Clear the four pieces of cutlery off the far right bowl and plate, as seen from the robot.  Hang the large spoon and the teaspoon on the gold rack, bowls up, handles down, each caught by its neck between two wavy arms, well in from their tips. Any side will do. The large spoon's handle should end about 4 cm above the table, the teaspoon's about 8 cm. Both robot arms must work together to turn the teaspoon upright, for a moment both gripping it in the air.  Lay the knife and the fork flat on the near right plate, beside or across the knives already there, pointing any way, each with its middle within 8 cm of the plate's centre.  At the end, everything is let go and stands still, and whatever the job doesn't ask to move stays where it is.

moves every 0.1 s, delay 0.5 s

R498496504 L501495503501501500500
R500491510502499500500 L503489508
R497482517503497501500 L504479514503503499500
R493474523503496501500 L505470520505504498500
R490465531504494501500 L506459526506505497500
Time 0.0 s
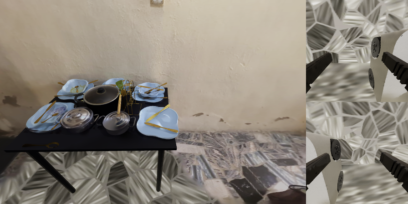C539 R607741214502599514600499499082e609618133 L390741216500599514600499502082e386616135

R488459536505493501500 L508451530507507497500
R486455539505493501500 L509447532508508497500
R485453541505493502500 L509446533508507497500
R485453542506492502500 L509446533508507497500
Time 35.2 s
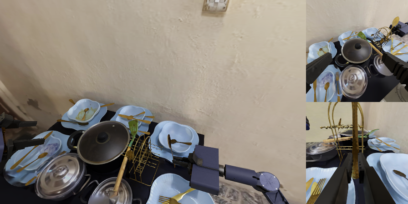C539 R516624317407514535535499594008e616633214 L416578312558557558571500430082e346610234

hold
hold
hold
R498500502
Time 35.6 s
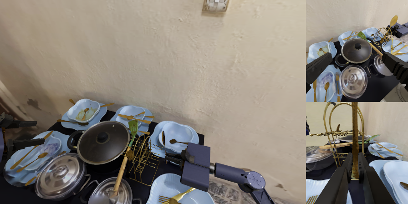C539 R510624320407512535535500594008e610634215 L416578312558557558571500430082e346610234

R497500503
R495499505
R493500506
R492499505
R492499503
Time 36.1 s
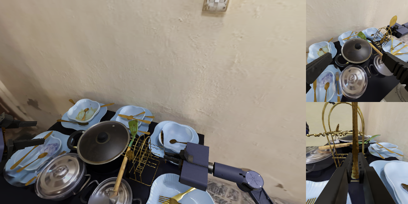C539 R510624320407512535535500594008e609634216 L416578312558557558571500430082e346610234

R494500502
R495500502
R497499502
hold
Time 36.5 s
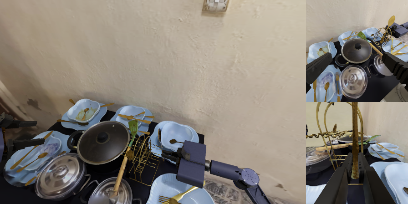C539 R507624322407512535535500594008e607634218 L416578312558557558571500430082e346610234

hold
hold
R498504500
R497508501
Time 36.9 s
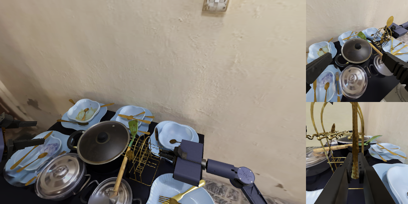C539 R505624323407512535535500594008e605634219 L416578312558557558571500430082e346610234

R494513502
R492517503
R492517502
R494515501
R497511501
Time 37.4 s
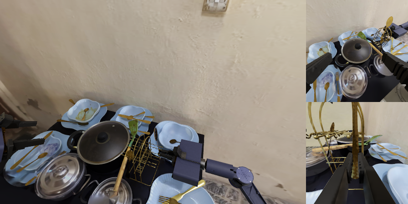C539 R504625324407512535535500594008e604634219 L416578312558557558571500430082e346610234

R499507500
R500503500500500500517
R500501500500500500517
R500500500500500500511
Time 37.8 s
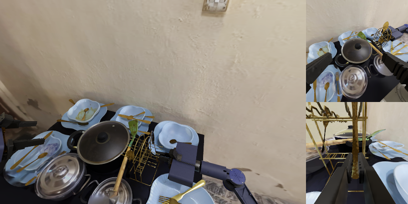C539 R501632325407512535535500594008e601634219 L416578312558557558571500430082e346610234

hold
hold
hold
R506498498
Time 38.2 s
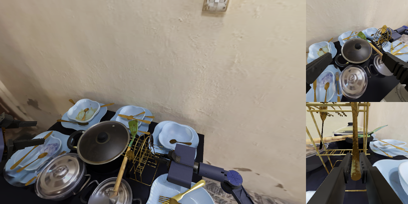C539 R501634325407512535535500594023e600634218 L416578312558557558571500430082e346610234

R512497496
R522494492
R531491489499500498500
R529495497496501491500
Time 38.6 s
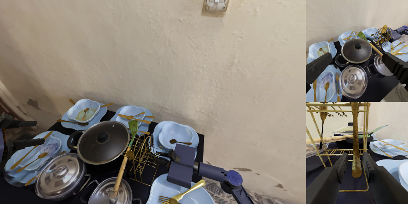C539 R501634325407512535535500594023e601634218 L416578312558557558571500430082e346610234

R523498504493501485500
R517498511492502480500
R513500516491502476500
R513500517491502475500
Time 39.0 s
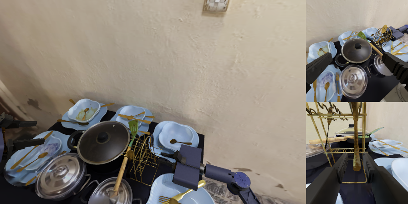C539 R509631322407513535535501594023e607633218 L416578312558557558571500430082e346610234

R512499517490502476500
R512499518490502476505
R511498518490502476505
R511497517490502476500
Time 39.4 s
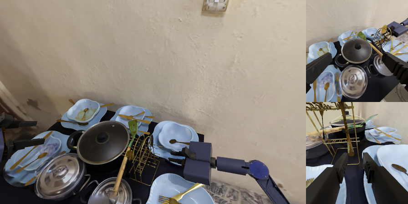C539 R517632325417544533539505592023e618627229 L416578312558557558571500430082e346610234

R511497516490502476500
R511497516489502477500e466460541
R511497516489502477500e462458537
R510497516489502477500
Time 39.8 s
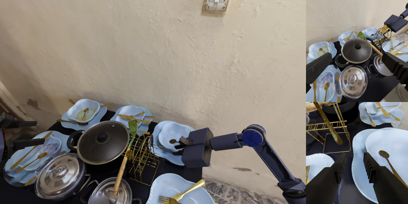C539 R523633332441577525544504590028e615614252 L416578312558557558571500430082e346610234

R510497516489502477500
R512503515493501483500
R515509515496501490500
R514511511498501496500
